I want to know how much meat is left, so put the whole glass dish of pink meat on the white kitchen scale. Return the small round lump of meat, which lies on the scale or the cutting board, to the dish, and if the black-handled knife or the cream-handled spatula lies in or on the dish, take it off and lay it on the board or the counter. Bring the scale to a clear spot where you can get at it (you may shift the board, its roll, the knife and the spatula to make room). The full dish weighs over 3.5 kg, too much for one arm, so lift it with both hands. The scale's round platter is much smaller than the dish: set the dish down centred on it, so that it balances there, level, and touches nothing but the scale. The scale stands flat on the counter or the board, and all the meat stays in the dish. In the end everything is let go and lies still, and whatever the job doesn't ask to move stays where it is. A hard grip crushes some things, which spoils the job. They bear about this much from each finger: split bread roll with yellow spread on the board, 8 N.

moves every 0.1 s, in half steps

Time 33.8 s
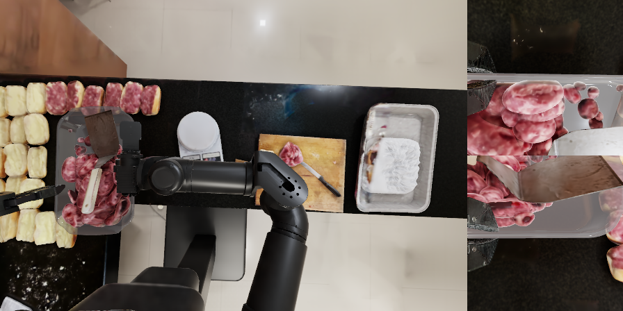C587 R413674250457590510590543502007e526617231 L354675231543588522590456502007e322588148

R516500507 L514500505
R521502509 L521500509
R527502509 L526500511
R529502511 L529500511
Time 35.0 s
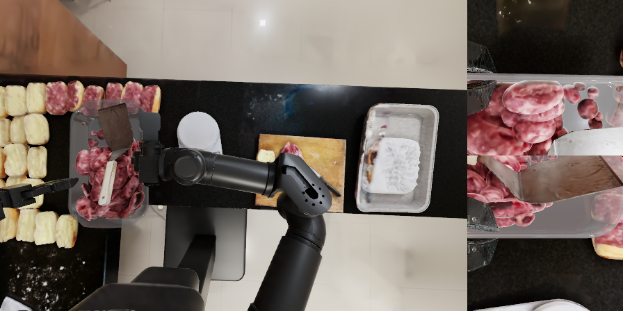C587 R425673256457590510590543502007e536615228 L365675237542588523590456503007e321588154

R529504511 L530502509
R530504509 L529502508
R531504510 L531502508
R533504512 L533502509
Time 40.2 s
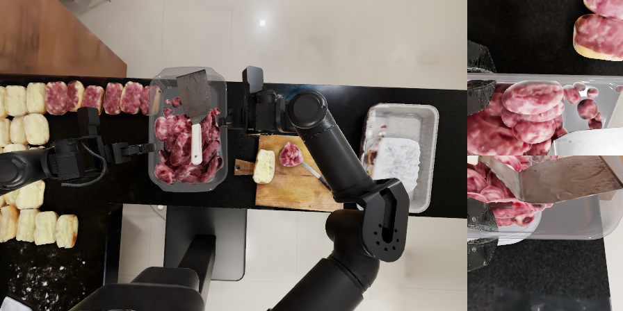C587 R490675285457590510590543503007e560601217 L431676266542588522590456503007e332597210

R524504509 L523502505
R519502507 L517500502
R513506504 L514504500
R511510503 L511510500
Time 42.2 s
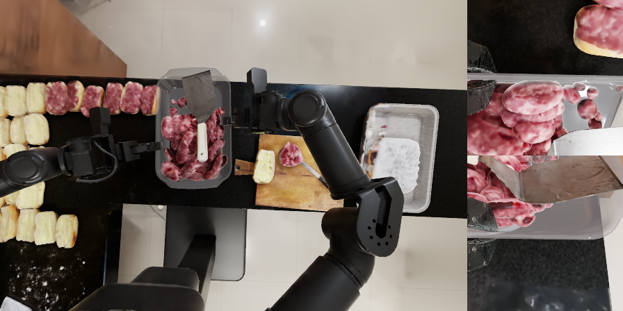C587 R494681287457590510590543504007e558603218 L434682268542588523590456503007e335600214

R507508496 L505506494
R507506498 L505504494
R507508496 L505506494
R507510496 L507508493
R507512496 L505510491
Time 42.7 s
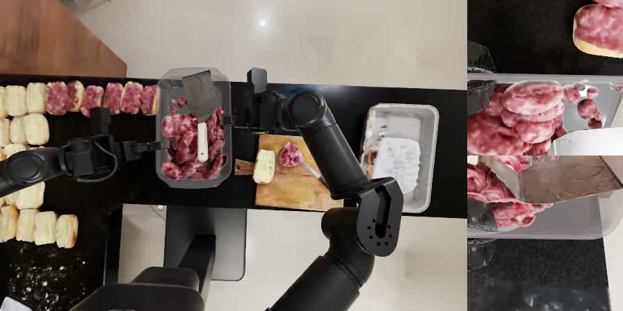C587 R494681287457590510590543504007e558603218 L435682269542587523590456503007e336600214

R505512494 L505510491
R505510494 L504508490
R507510493 L504508490
R507510493 L504510490
R505510491 L504510490
R504510493 L504508490
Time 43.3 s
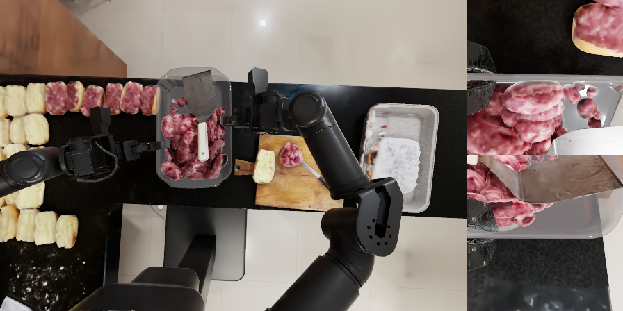C587 R494681288457590510590543502007e558603218 L435682269543587524590456502007e336600214

R504508493 L504508490
R504508493 L504510490
R503506494 L504508490
R504506496 L504508490
R503506494 L504508490
R503506494 L504508490
R504504496 L504510490
R503504497 L504510490
R503504497 L504510490
R503504497 L503510489
R503504497 L503510489
R503504497 L504510490
R501504496 L504510490
R501504496 L503510489
R503504497 L503510489
R503504497499500499519 L504510490497502500518
R503504497499500499519 L504510490497502500518
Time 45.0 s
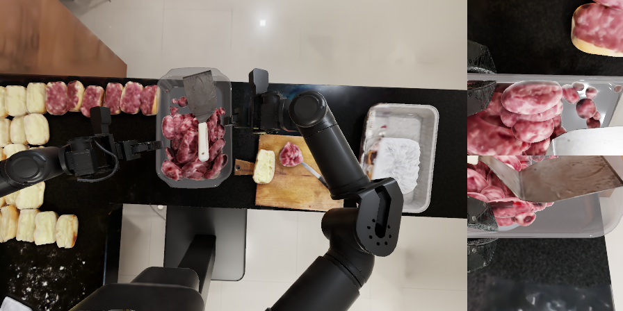C587 R494682287457590510590543502008e558603218 L435682269543587524590455502008e336601214

R501504499501500499515 L504508487497502500515
R499502501500500500506 L501504490499502501506
L501502493
L501500496
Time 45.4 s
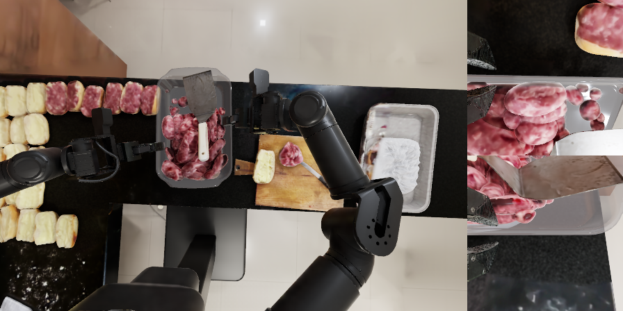C587 R495682287457590510590543501023e558603218 L435683268542588523590456502023e336601214

R496498499
hold
hold
hold
R506492500 L496490496
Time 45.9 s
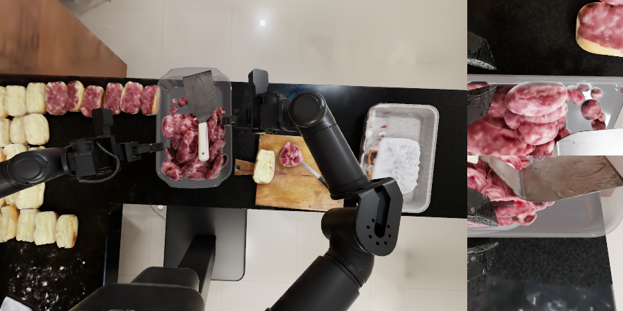C587 R494682287457590509590543502023e558603218 L435683267542588522590456502023e336601214

R510484498 L491478495
R513478498 L486472498
R510482498 L487474502
R508480500 L489474500
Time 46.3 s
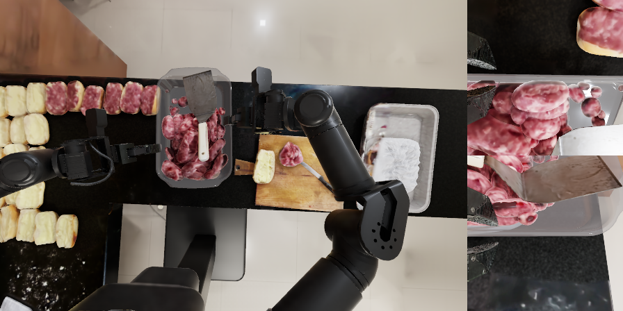C587 R496679286457590509590543501023e559602217 L433679266542588522590456502023e334599212

R510478498 L489470500
R511478497 L490468502
R511478497 L490468502
R511478497 L493468504
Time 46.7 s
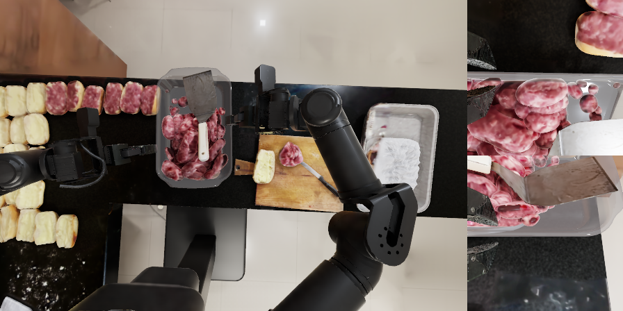C587 R498674286457590509590543501023e561600216 L432673265542588522590456502023e332597210

R511478500 L496466507
R511478497 L499466507
R513478498 L500466506
R513480498 L502468507
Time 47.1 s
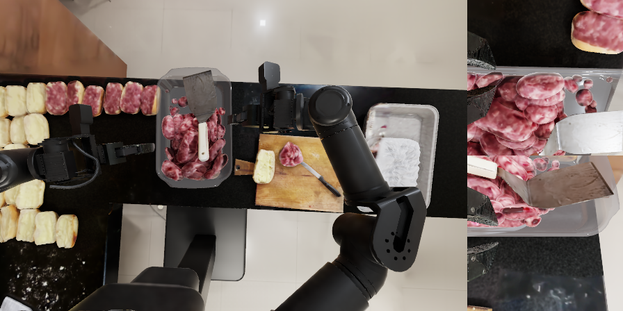C587 R500670286457590509590543502023e562598215 L432667265542588522590456502023e332595210

R511480500 L500468508
R513480498 L500466508
R510482498 L502470507
R507490498 L500482506
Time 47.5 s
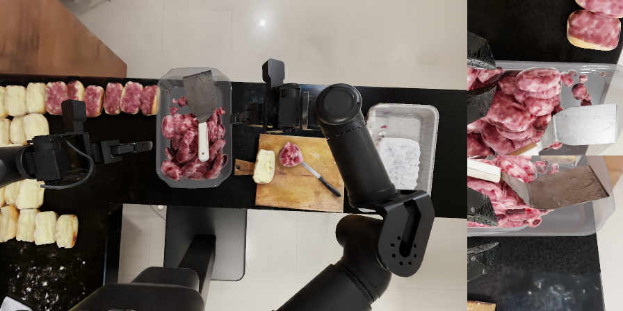C587 R502667285457590510590543501023e563596215 L432662266542588522590456502023e332593210

R501496499 L499494504
L499496501
L499496504
L499498504
L499498504
L497498503
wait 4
L506500505e503500506
L522498518501496501500e518500525
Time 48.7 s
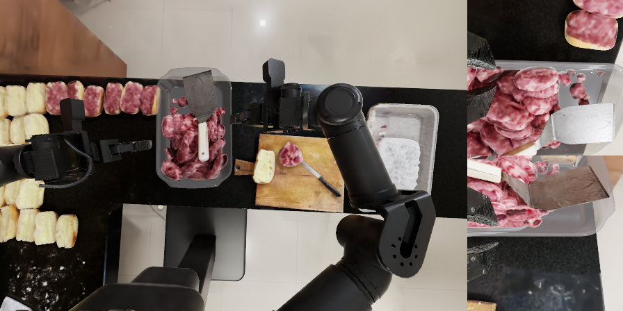C587 R502667285457590510590543502023e563596215 L433661268542588523590456503023e333593212

L545496534503494508500e538498553
L565496539503494511500e562494575
L583494543505494513500e579490585
L590492538505492518500e597484589
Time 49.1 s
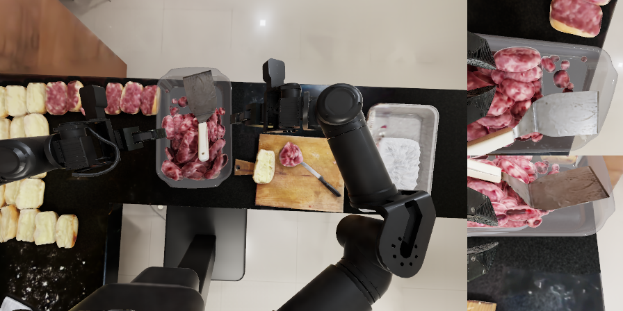C587 R502667285457590510590543502023e563596215 L445660277532590528593465508023e346592225

L600490528505490518500e614480586
L601488516506490520500e620476574
L593488503506490520500e622474560
L585486492505492518500e616474543
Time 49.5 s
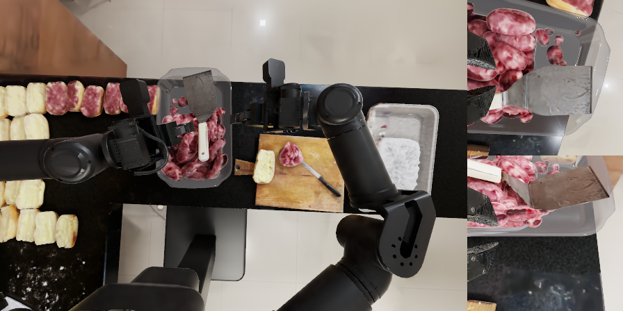C587 R502667285457590510590543502023e563596215 L464657280517593534596477515023e369587239

L568490487505492515500e601476530
L552492486505494513500e578482519
L529498486503496508500e548490510
L513500493e520496502
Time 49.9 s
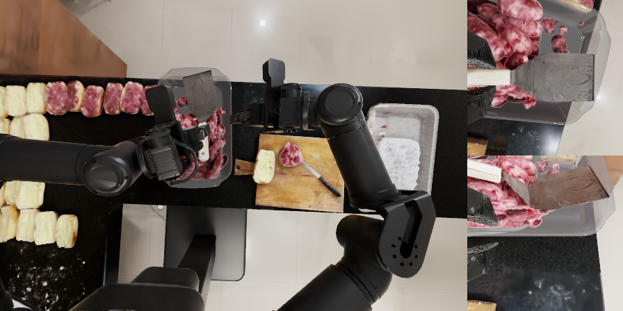C587 R502667285457590510590543502023e563596215 L473656278509592537597483519023e383584243

L501502499
L500502497
L500504497
L500504497
L501504496
hold
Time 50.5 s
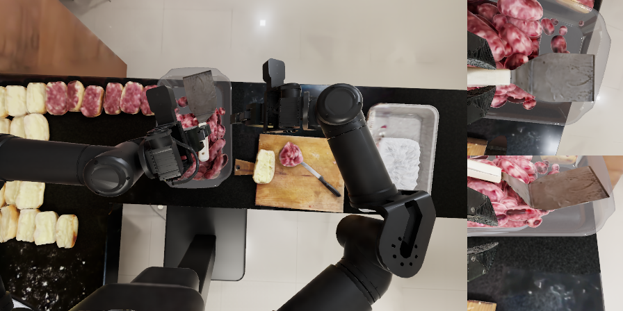C587 R502667285457590510590543502023e563596215 L473656278508592537597484519023e383584243

hold
hold
hold
L502512504500502500527
L502522510500500500527
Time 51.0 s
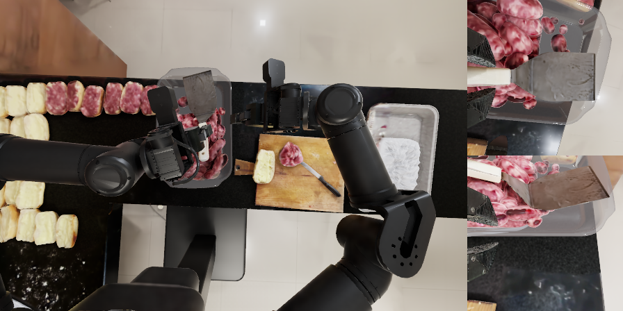C587 R502667285457590510590543502023e563596215 L474656278509592537597484518029e383584243

L500526511499500501520
L502524510500500500508
L502522510
L500520506
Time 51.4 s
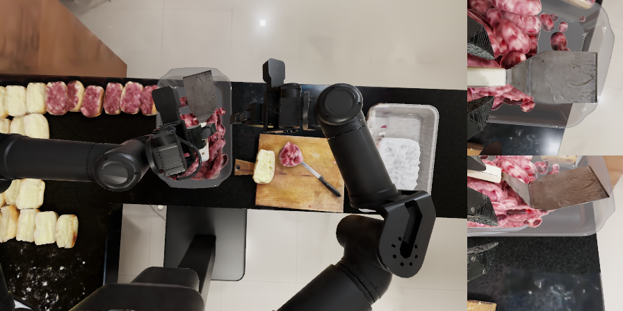C587 R502667285457590510590543502023e563596215 L474662280508592537597484518049e384586243

L500516506
L502514507
L502514507
L500514506
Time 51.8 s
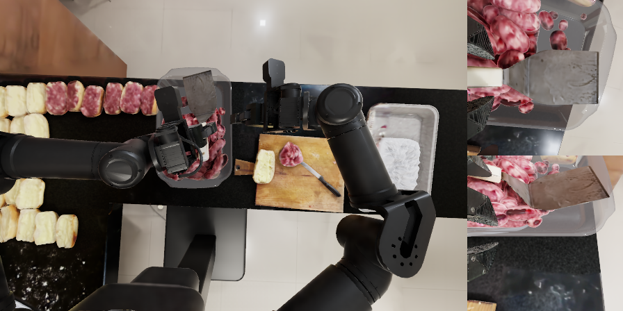C587 R502667285457590510590543502023e563596215 L474664281508592537597484518049e385588243

L500514506
L502512504
L502510504
L502510504
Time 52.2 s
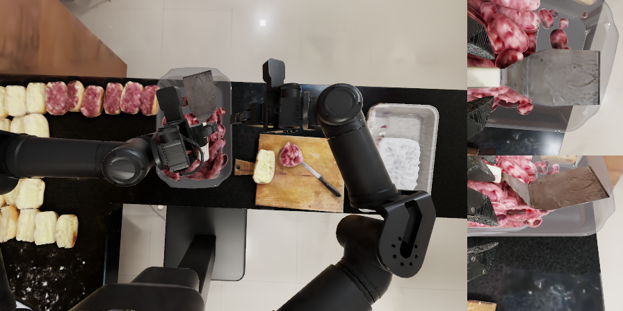C587 R502667285457590510590543502023e563596215 L474666282508592537597484518049e386589243

L502510504
L500508503
L500506503
L500506503
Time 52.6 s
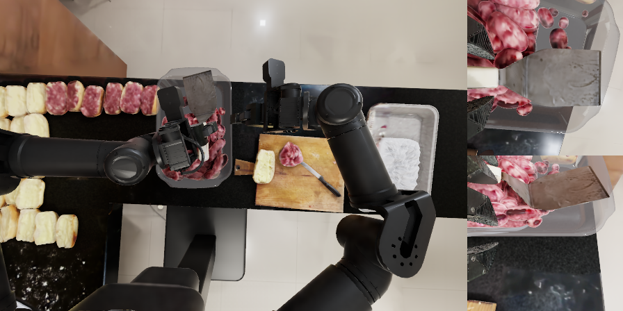C587 R502667285457590510590543502023e563596215 L474667282508592537597484518049e386589243

L500506503
L500506503
L502506504
L502508504
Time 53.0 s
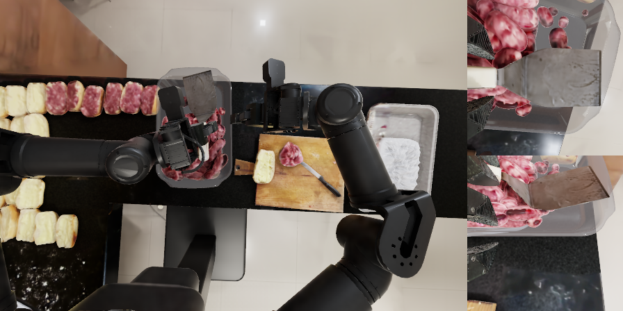C587 R502667285457590510590543502023e563596215 L474668283508592537597484518049e386590244

L500506503
L500506503
L500506503
L500506503
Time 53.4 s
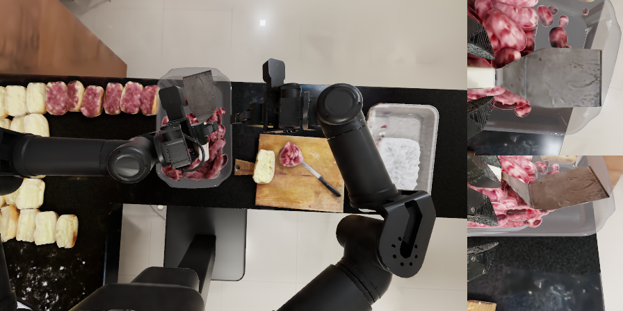C587 R502667285457590510590543502023e563596215 L474669283508592537597484518049e386590244

L501506501
L501506501
L501504501
hold
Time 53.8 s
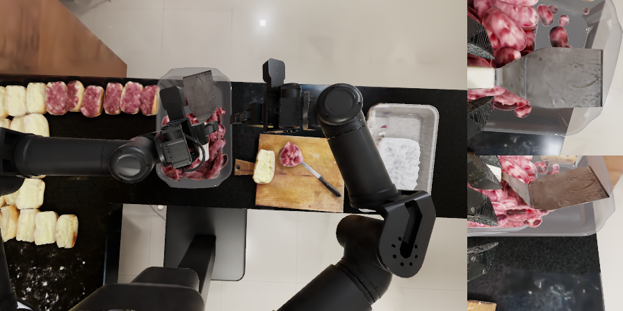C587 R502667285457590510590543502023e563596215 L474670283508592537597484518049e387590244

hold
hold
L500502500500500500460
L500502500500500500460
L500500500500500500460
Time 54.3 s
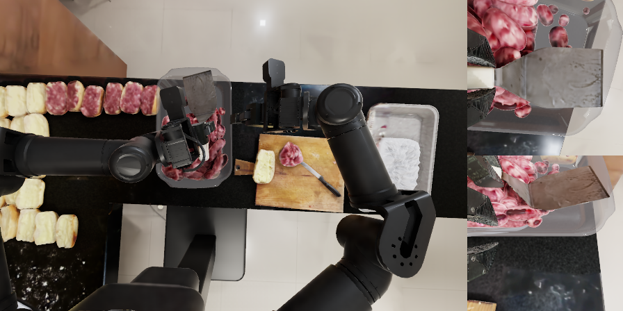C587 R502667285457590510590543502023e563596215 L474670283508592537597484518027e387590244

L500500500500500500473
L500500500500500500473
L500500500500500500473
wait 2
L500492500
L500484500
L501472501
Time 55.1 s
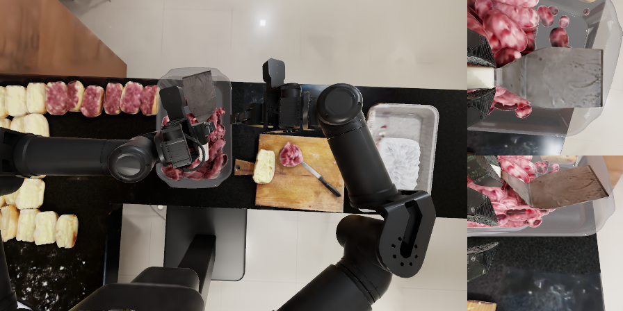C587 R502667285457590510590543502023e563596215 L474669283508593537597485518027e387590244

L503464503
L500466506
L499466504
L499464504
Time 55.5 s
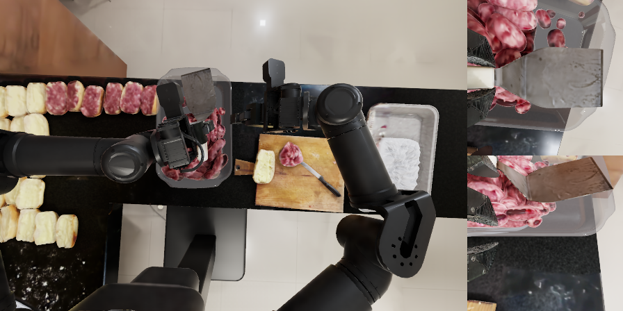C587 R502667285457590510590543502023e563596215 L474664283508593537597485518027e386587244

L500460506
L499468504
L497468503
L496466502
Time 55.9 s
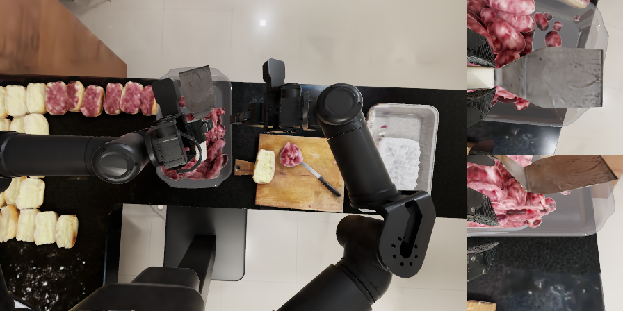C587 R502667285457590510590543502023e563596215 L474659283508593537597485518027e385585243

L497462503
L496466502
L493466502
L492464500
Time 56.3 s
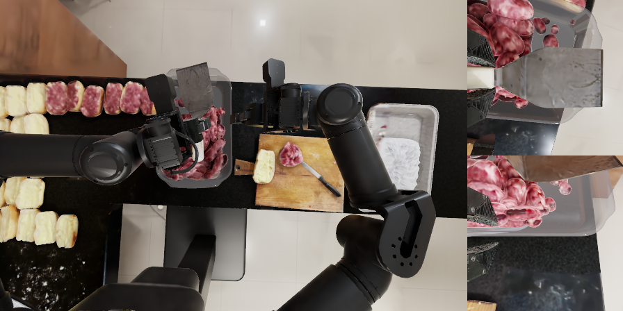C587 R502667285457590510590543502023e563596215 L473653282508593537597485518027e383582243

L492462500
L493466502
L494478503
L499488501
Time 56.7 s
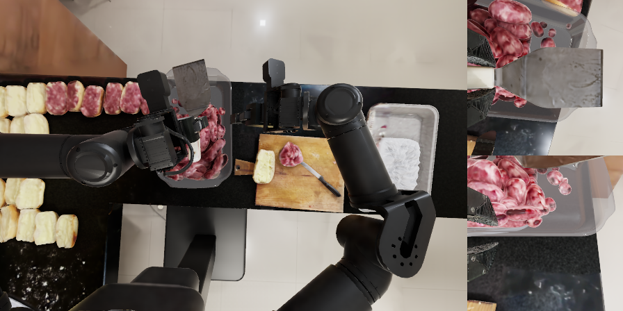C587 R502667285457590510590543502023e563596215 L471649282508593537597484518027e382580242

L499494501
L500494503
L500492503
L500494503
L500494503
L499496501
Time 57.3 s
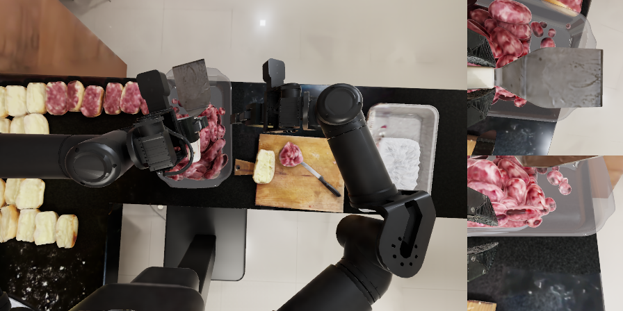C587 R502667285457590510590543502023e563596215 L471649282508593537597484518027e382580242

hold
hold
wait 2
L496500502e496500499
L482502508e483502498
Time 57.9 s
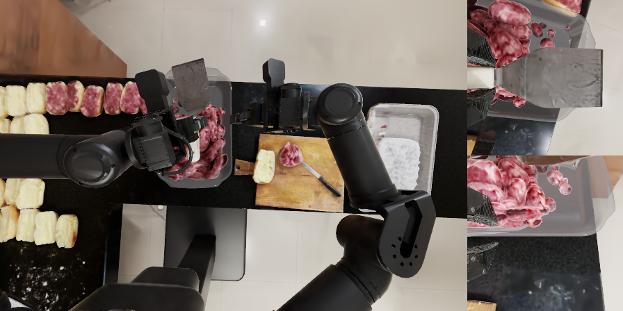C587 R502667285457590510590543502023e563596215 L471648283508592537597484518027e380580242

L462504514e464506494
L440508517e446510487
L421514516499502501490e430512481
L404518517e417514471
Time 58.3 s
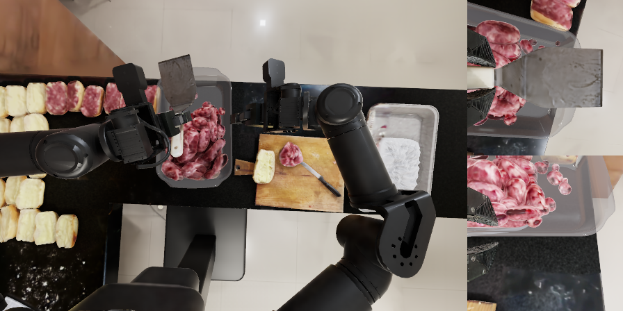C587 R502667285457590510590543502023e563596215 L460649286508592538597484517027e371581240

L390520512499502501490e407516462
L376524504e401518450
L368528494497502503490e396518438
L361532481e399520426
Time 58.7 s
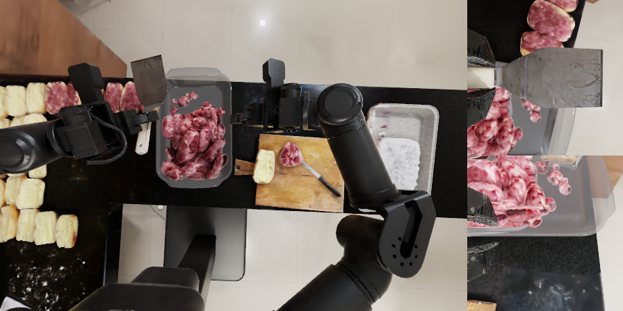C587 R502667285457590510590543502023e563596215 L432653287507592537598486515027e349585228

L358536467496502504490e401520412
L354538453495502506490e408518402
L358538440495502506490e415518392
L365538427495500506490e425516385
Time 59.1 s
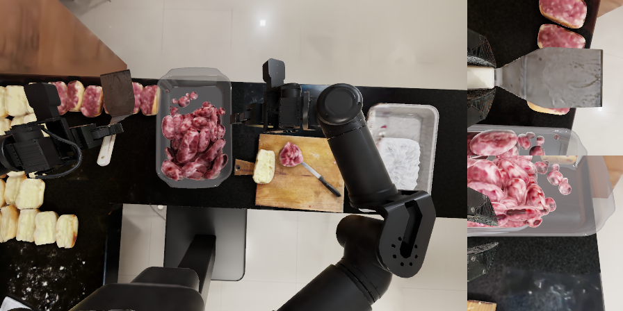C587 R502667285457590510590543502023e563596215 L402660278504593535599490514027e331588207

L375536417492500506490e439512381
L386534408492500506490e451510380
L397532405492500506490e463508382
L410528404490502505490e474504388
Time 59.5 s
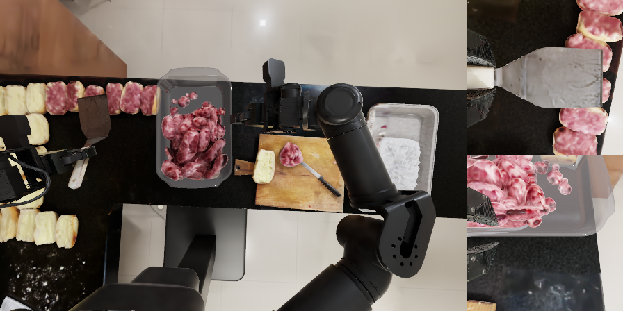C587 R502667285457590510590543502023e563596215 L379666260500595531599495514027e321590184

L422524407490500505490e484502394
L437522413492500503490e493502405
L453518422493500502490e499500419
L461514436494500503490e502500436
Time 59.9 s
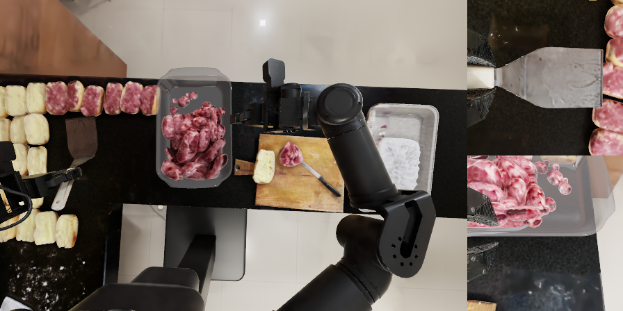C587 R502667285457590510590543502023e563596215 L368669245498596526599498514027e319590166

L475510451494500503490e503500456
L488508469e502500474
L498504484e501500490
L503504491
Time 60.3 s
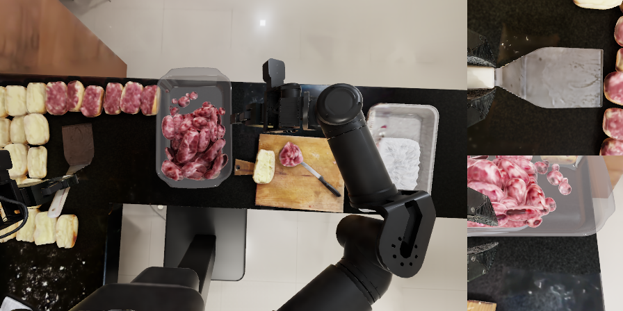C587 R502667285457590510590543502023e563596215 L364670239496597525599500514027e320590160

L503504494
L501504496
L501504496
L503504494
L501504496
hold
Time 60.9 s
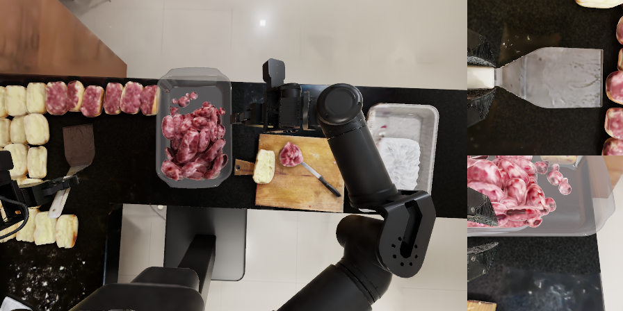C587 R502667285457590510590543502023e563596215 L364671239497597524599500514027e320590160

hold
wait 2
L500512500
L500524500
L500528500
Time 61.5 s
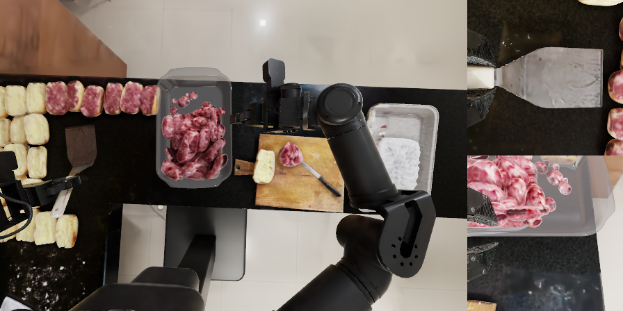C587 R502667285457590510590543502023e563596215 L364674239497597524599500514027e320591160

L501528499
L500526500
L501522499
L500520500
